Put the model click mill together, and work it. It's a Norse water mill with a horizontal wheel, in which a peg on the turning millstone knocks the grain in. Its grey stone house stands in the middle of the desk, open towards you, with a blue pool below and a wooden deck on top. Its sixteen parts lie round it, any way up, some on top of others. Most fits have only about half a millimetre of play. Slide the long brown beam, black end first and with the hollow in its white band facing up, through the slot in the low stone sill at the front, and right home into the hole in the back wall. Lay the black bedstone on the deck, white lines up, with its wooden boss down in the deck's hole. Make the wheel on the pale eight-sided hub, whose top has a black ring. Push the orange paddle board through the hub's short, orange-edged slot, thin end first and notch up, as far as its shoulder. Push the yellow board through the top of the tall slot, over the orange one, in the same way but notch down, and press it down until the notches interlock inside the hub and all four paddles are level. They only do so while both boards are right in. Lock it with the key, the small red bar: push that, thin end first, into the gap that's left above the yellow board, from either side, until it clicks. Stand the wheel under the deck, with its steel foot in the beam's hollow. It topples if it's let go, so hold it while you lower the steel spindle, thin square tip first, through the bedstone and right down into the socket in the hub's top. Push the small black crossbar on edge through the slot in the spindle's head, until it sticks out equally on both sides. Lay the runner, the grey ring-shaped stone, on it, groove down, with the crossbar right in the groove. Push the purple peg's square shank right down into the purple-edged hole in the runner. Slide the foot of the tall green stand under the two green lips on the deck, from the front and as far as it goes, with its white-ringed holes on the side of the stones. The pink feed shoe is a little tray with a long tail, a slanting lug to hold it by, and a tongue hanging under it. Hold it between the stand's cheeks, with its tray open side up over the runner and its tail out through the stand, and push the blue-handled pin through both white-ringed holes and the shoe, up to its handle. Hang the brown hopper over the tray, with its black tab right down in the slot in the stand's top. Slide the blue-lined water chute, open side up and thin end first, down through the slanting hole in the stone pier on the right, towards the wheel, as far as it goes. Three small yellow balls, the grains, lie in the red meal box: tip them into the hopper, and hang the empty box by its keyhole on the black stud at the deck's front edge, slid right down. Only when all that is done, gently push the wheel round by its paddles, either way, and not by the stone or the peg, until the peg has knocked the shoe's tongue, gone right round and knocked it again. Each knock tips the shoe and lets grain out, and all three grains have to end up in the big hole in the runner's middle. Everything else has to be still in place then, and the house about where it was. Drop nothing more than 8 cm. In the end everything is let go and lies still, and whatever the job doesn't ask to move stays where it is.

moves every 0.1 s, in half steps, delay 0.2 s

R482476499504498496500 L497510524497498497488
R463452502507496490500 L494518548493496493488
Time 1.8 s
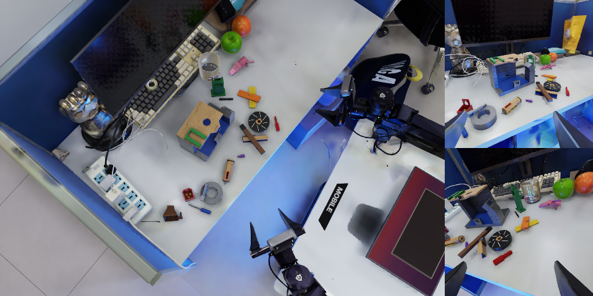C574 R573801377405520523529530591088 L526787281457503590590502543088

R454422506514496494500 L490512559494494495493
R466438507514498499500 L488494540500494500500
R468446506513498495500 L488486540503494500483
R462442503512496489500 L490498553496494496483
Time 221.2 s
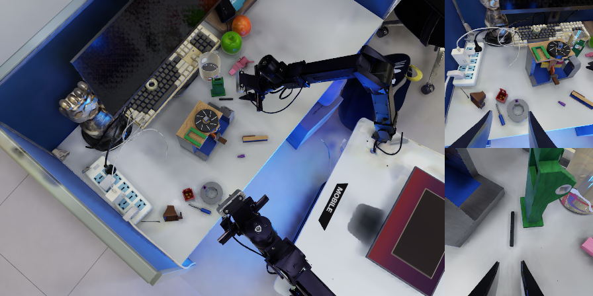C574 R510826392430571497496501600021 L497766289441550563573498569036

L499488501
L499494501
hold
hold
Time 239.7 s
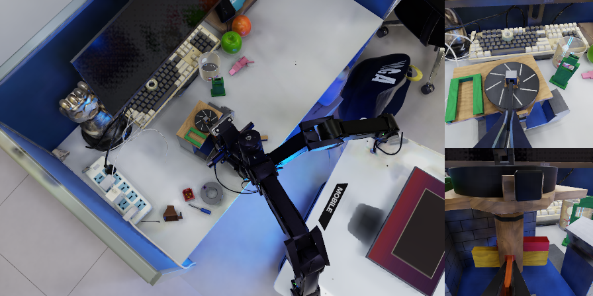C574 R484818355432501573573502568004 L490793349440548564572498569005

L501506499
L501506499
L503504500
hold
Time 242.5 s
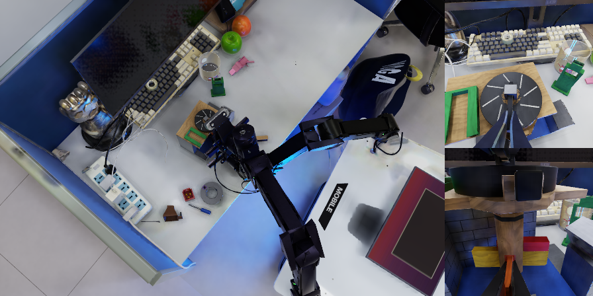C574 R484818355432501573573502568004 L486793353440549563572499569005

L491498510
L492498509
L496498504
hold
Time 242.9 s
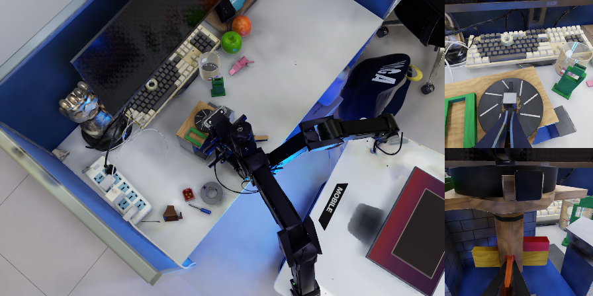C574 R484818355432501573573502568004 L485793355440549563572499569005

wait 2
L503498500
L504498498
R500500500500500500514 L504498498500500500514
R500500500500500500512 L501498499500500500506
R500498500500502500508
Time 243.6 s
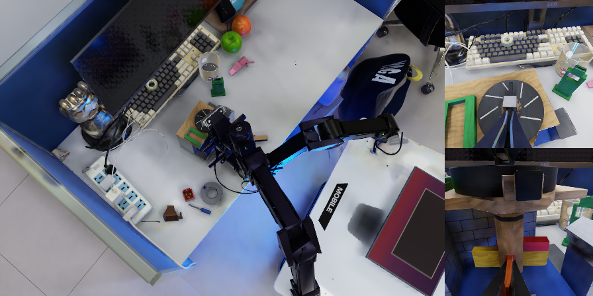C574 R484818354432501573573502568006 L484793355440549563572499569006

R503498503
R503498503
R503496503
R503498503
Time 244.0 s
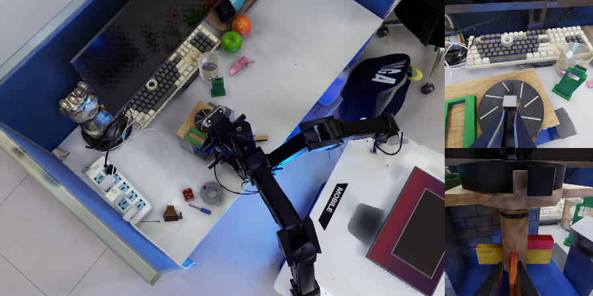C574 R484818354431501572572501569015 L484793355440549563572499569011

R516496485 L515488484
R530494467 L528480472
R536494457 L534472469
R532488450 L532474467
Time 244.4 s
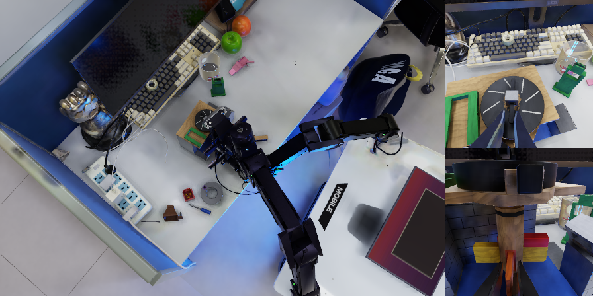C574 R486819353433501574574501567015 L486792353440549563573499569011

R529480450500494506500 L519488479
R527472452498494509500 L507496493
R522460466496494510500 L501504499
R519454479496494510500
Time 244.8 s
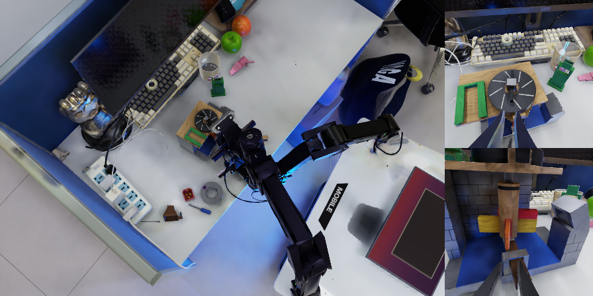C574 R494822346433503574574496567015 L491787348441549564573499568011

R515450498498492509500
R514448505499490507500
R512446505497488506500
R510446504497488506500
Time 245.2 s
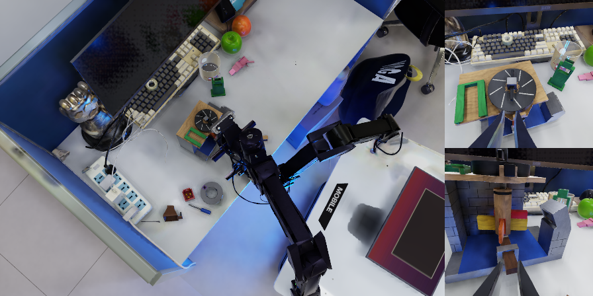C574 R500819345433503574574495567015 L491787348441549564573499568011

R511448502497486506500
R511452502499486504500
R510452504497484503500
R510452504497484503500
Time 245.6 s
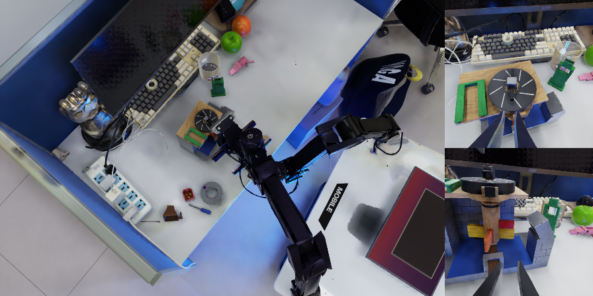C574 R505813349430504572571492570015 L491788348440549564573499569011

R510452504497484503500
R513452504497484503500
R513452504497484503500
R510454504496484502500
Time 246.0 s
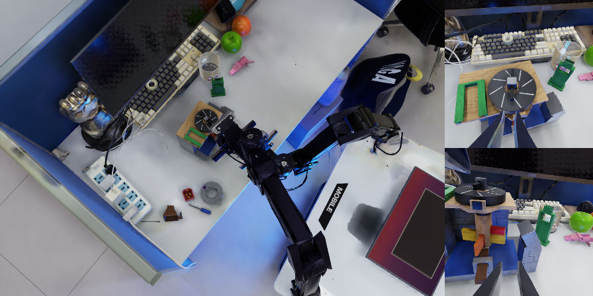C574 R509808352426506567566489574015 L491788348440549564573499569011

R510454504496484502500
R511456502496484502500
R513456504496484499500
R513456504496484499500
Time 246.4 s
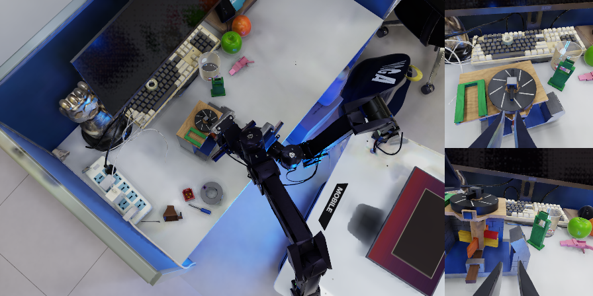C574 R513803355422509562561487578015 L491788348440549564573499569011

R512456505494484500500
R513458504493484499500
R513458504493484499500
R513458504493482499500
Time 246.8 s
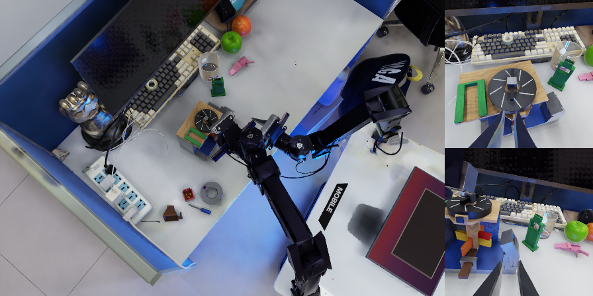C574 R517797358419514558556484582015 L491788348440549564573499569011

R511462502493484499500 L506516476501490499521
R510462501493484499500 L513530450501482499521
R507468498493486499500 L513522450503482500512
R513460504491484498500 L506516454506478503532
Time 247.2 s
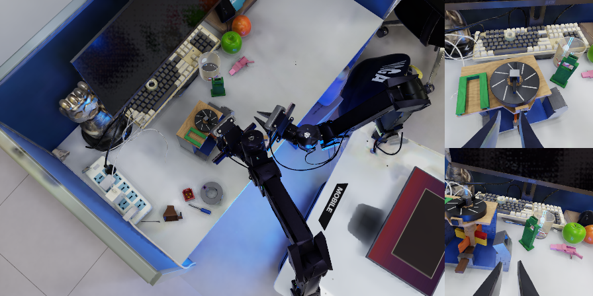C574 R521793362417519552550484585015 L492791345439551561570499571025

R520452508490482496500 L503526452506470503531
R516458503490484499500 L501524460504474501518
R522456506487482496500 L500522465504476501528
R530446514485478492500 L500522462506474500526
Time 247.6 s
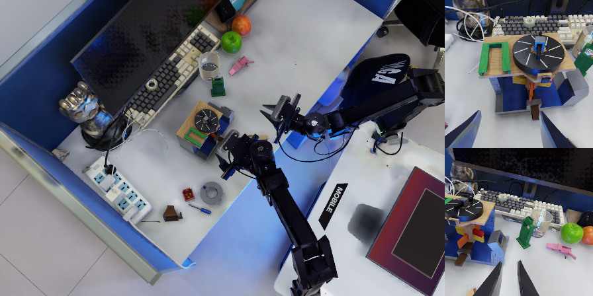C574 R526787365415525546544485589015 L495798335430551551559500581060

R530440514484480494500 L501524463503474500514
R530442511484478494500 L500524465503474500500
R536442514483478492500 L500530462501474501500
R538436515483478492500 L502536459499474499500
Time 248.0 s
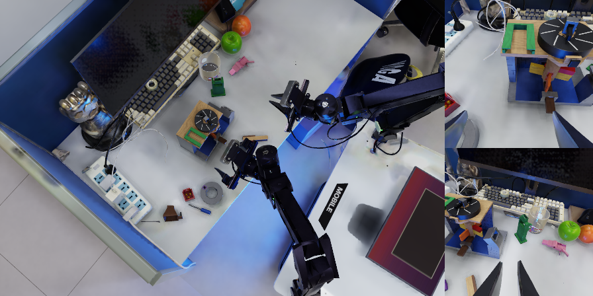C574 R532780370414535537536489593015 L495803328423550540546499589087

R538436515484480494500 L502536459500472500500
R540438515486480495500 L502536456500472500500
R540436515484480497500 L502538456499472499500
R521454500490484502500 L500542449499470499500
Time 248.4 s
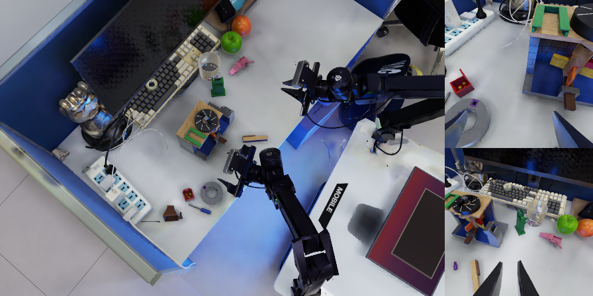C574 R541771377415545527528496596015 L496809321418550527531499595087

R505474486496488504500 L500546446497470500500
R496482483499490507500 L502540450499474501500
R494476486500492508500 L498532460499480501500
R492474488500492508500 L493526469499484501500
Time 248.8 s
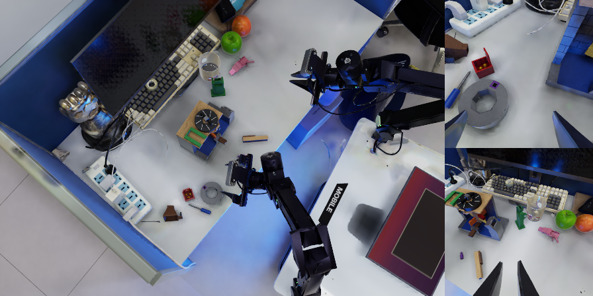C574 R545767380416550521525501597015 L497818313415551513514500599087

R494474489500494508500 L490522472499488501500
R495478490500496508500 L490518475499490501500
R497486494500496506500 L491514481499492501500
R497492497 L492510485499494501500
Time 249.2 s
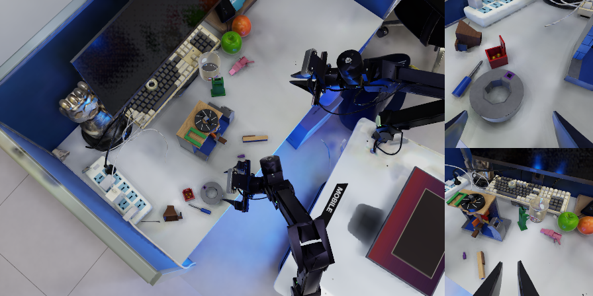C574 R545765379415549519523501597015 L496823308414551506506499600087

R497496500 L495510485497494503500
L495510485497494503500
L494512483497492503500
L494506486500494503500
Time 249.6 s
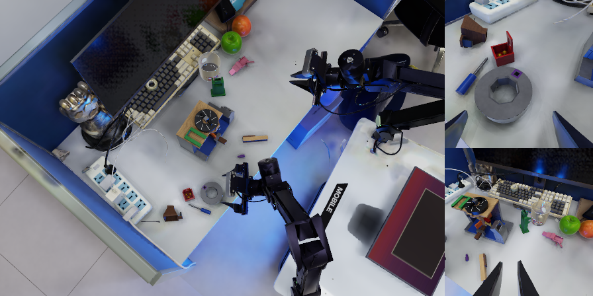C574 R544764378414547518521502598015 L496825306414551503503499600087

L495502490
L497498494
L496498496
L497498494
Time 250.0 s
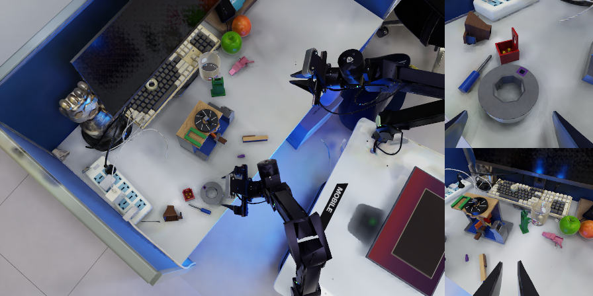C574 R544764378414547518521502598015 L495826305414551502501499600087

L497498494
L498498496
hold
hold
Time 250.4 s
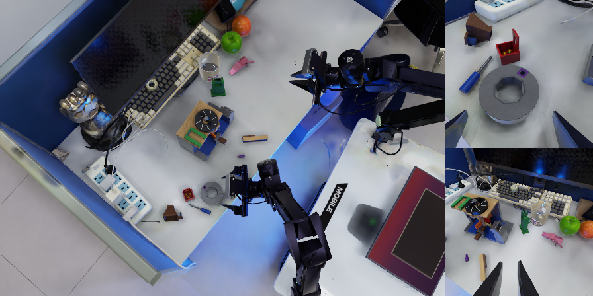C574 R544764378414547518521502598015 L495826305414551501501499600087

hold
L484508499
L473514500497500500500
L473514503
L479512508
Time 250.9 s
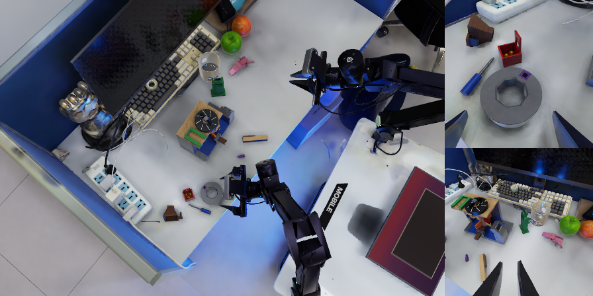C574 R544764378414547518521502598015 L493827304413550499499500600087

L483510509
L486510509
L486508509
L491508510
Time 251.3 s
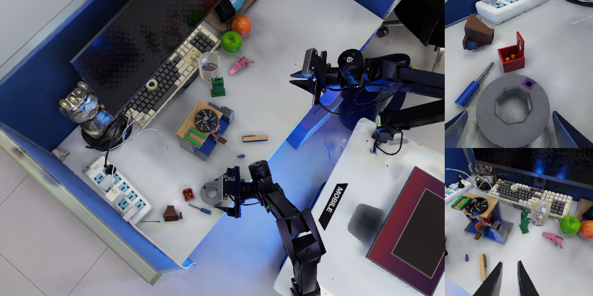C574 R544764378414547518521502598015 L489829303413550499499501600087

L489506509
L490508508
L488508508
L495506509
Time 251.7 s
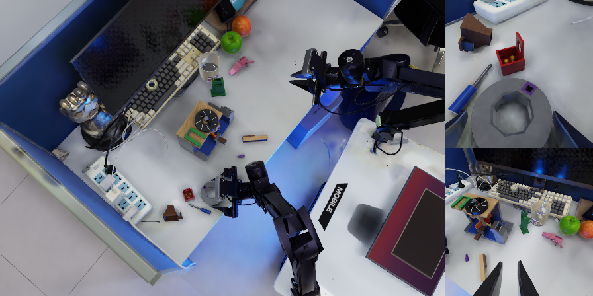C574 R544764378414547518521502598015 L487830303413550499499501600087

L498502509
L500500508501502499474
L500502508501502499474
L502502507501502499486
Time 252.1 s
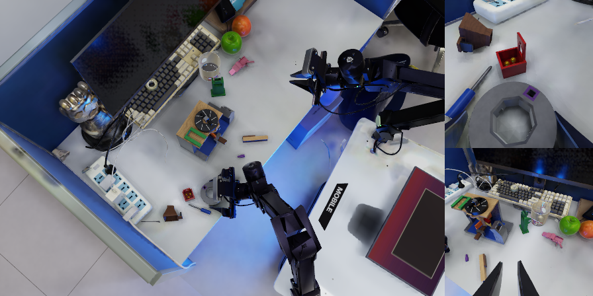C574 R544764378414547518521502598015 L485831303413550498499501600082

L502502507501502499487
L502502504501502499486
L502502504
L502502504
L502502504
L502502504
L502502504
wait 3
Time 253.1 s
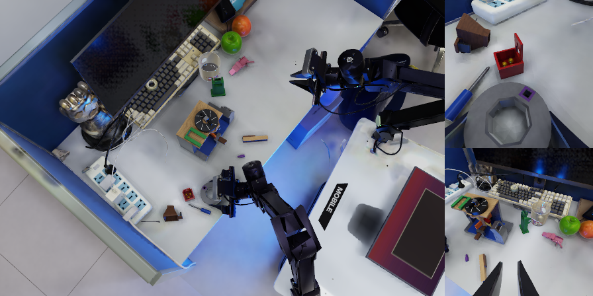C574 R544764378414547518521502598015 L485831304413550499499501600076

hold
L500480500
L499456501499500501490
L496434510497510503490
L491420516499520507490
L490420523499530507490
L489422527499536507490
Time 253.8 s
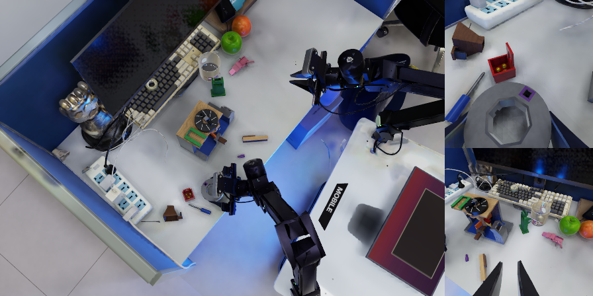C574 R544764378414547518521502598015 L486824307415552505506500600076

L489426527499538507490
L490430529499540507490
L490434529499540507490
L490434529499540507490
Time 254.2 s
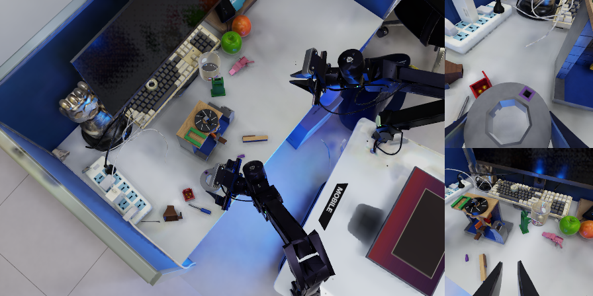C574 R544764378413547518521502598015 L486813313419552527531500595076

L491436527500540506490
L492436530502540507490
L493440529502540507490
L494440530500540506490
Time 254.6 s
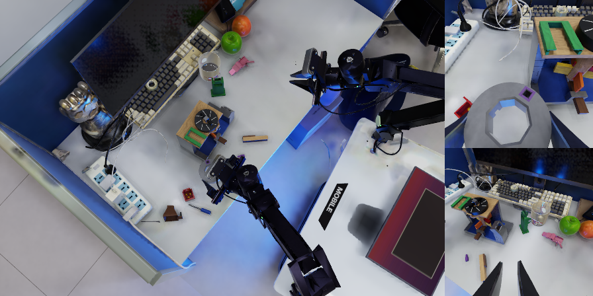C574 R544764378413547518521502598015 L485803319430552549557499582076

L493442531500540506490
L493444531502540507490
L495448533502542507490
L495450536500542506490
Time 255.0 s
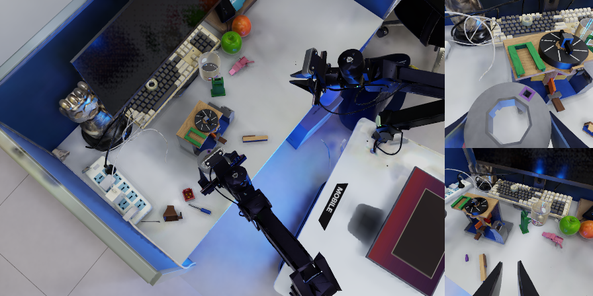C574 R544764378413547518521502598015 L485795325445552566577499564076

L496456540500542506490
L496458543500542506490
L497464545502542504490
L495466547502542504490
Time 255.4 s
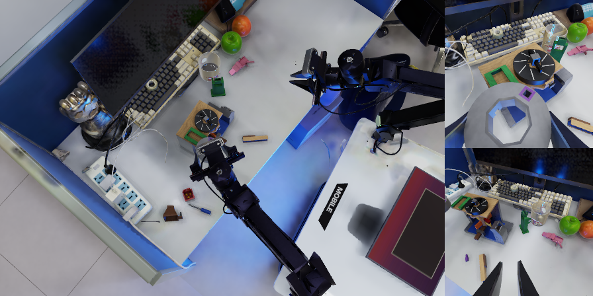C574 R544764378413547518521502598015 L484787333466551579592499540076

L495476553502542504490
L496482555502542504490
L498492555502540504490
L501496550502534504490
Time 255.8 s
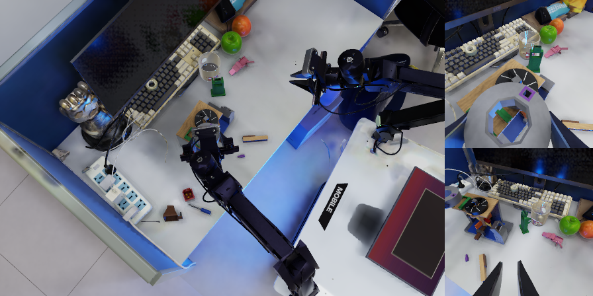C574 R544764378413547518521502598015 L483784343489550586599499513076

L501496541502528504490
L500500530502520504490
L500502521502514504490
L499502516502510504490
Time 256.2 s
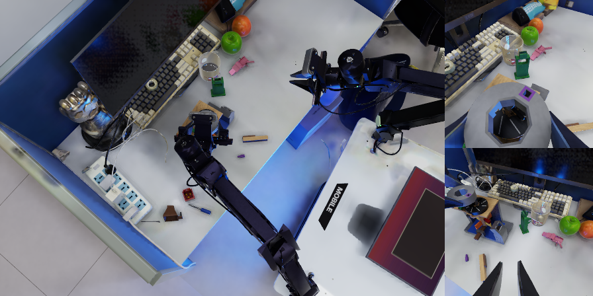C574 R544764378413547518521502598015 L483785353507550586600499493076

L498498514503508503490
L498496511503506503490
L498496511503506503490
L499494513503506503490
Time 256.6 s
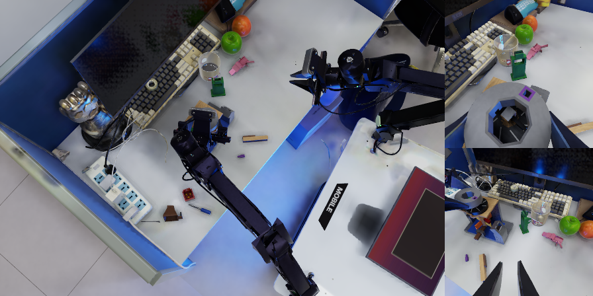C574 R544764378413547518521502598015 L483788356512551585599499487076

L499494513503506503490
L499492507503504503490
L499490501
L497486500
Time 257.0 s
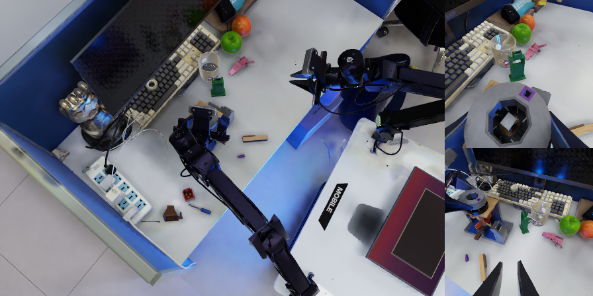C574 R544764378413547518521502598015 L483790358515551585599499483076

L497486500
L497486500
L497486500
L497486500
L499490499
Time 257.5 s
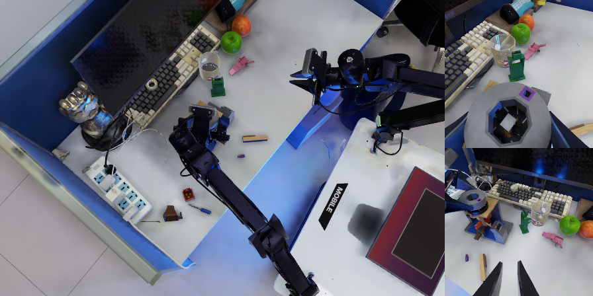C574 R544764378413547518521502598015 L483790358515551585598499483076

L499494499
L500494500
L500494500
L500494500
L500496500
hold
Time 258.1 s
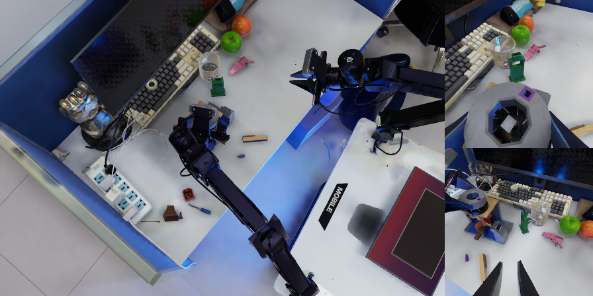C574 R544764378413547518521502598015 L483789359515550585598499482076

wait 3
L494502497
L490502496500496500490
L491502498
L496502499
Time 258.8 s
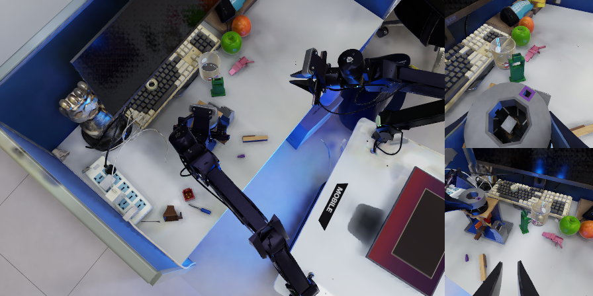C574 R544764378413547518521502598015 L483789358515550585598500483076

hold
hold
L497502500
L497502500
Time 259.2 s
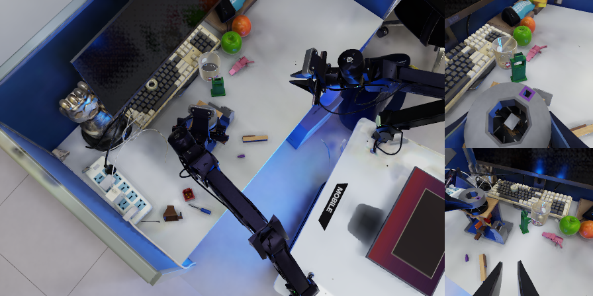C574 R544764378413547518521502598015 L482789358515550586599500483076

L497502500
hold
hold
hold
L503500503
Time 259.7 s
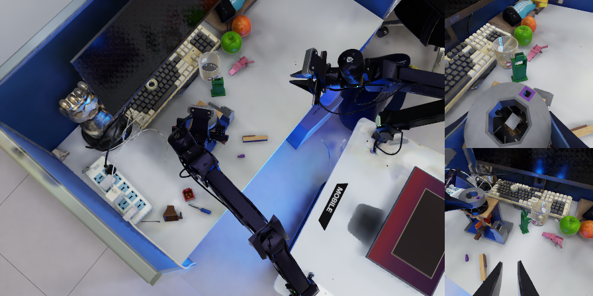C574 R544764378413547518521502598015 L482789358514550586599500484076

L509500505
L507498504
L506498503
hold
hold
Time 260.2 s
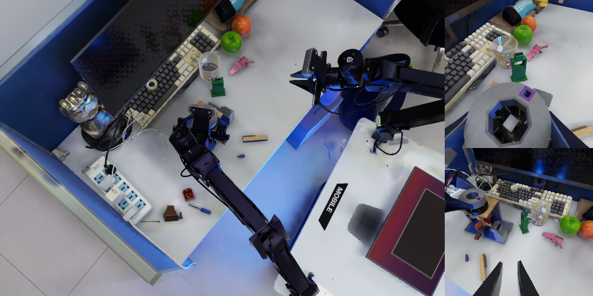C574 R544764378413547518521502598015 L482789358514550585599500484076

hold
L500502500501502499490
L499506499501504501490
L503508500
L507510504
L503512500500502497490
L497510497
L498518496497500497490
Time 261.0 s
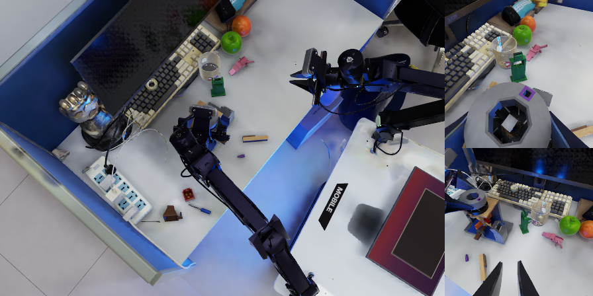C574 R544764378413547518521502598015 L483790358514550586599501484076

L500526494496500496490
L503526497
L506520503
L504520504
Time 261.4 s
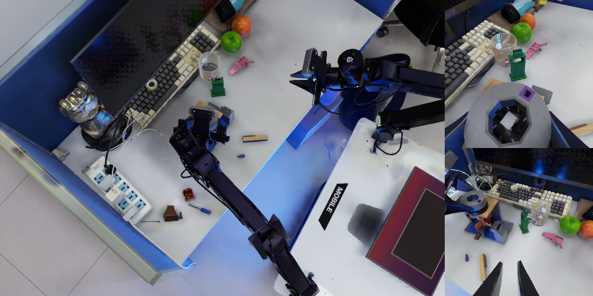C574 R544764378413547518521502598015 L483791358514550585599500484076

L500520500
L500524497496500496490
L501530496491500495490
L503530494491500495490
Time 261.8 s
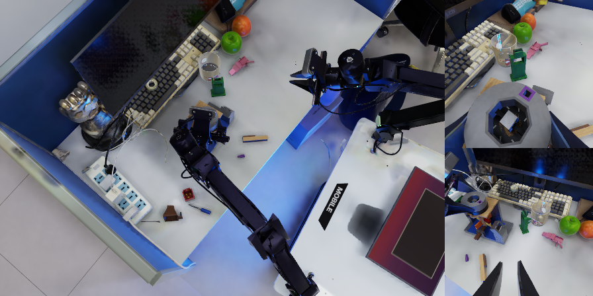C574 R544764378413547518521502598015 L483792358514550586599500484076

L503530494491500495490
L503530494491500495490
L503518497496500496490
L500508500499502499490
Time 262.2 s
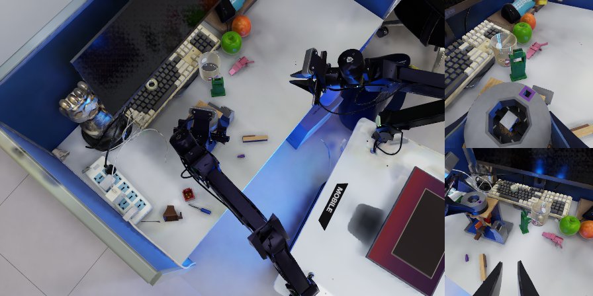C574 R544764378413547518521502598015 L483792358514550585599500484076

L500508500
L503510500
L503510500
L503510500
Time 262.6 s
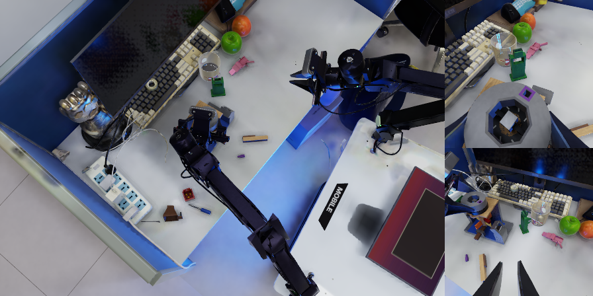C574 R544764378413547518521502598015 L483792358514550585599500483076

L503510500
L501510499
L501510499
L503508500
L500508500
L500508500
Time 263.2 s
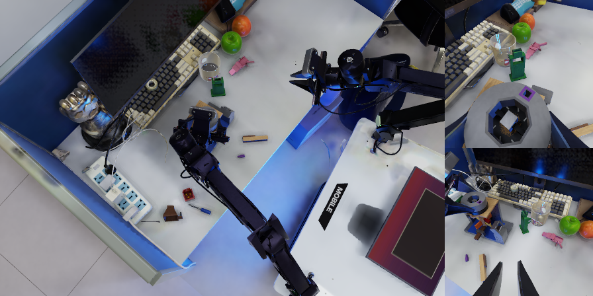C574 R544764378413547518521502598015 L483792358515550585598500483076

L501508499
L501508499
L501508499
L501506499
L499506499
L499506499
L500506497
L500506500
L499504499
L499506499
L499506499
L499504499
L499504499
L500504500
hold
L499500499500502500490
L499500499500502500514
L500500500500500500510
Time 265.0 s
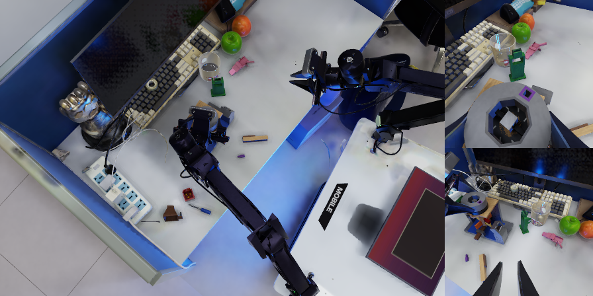C574 R544764378413547518521502598015 L483792358516550585598500482076

L500498500503500500507
L500472506510504504500
L499470507510504504500
L500470506509502505500
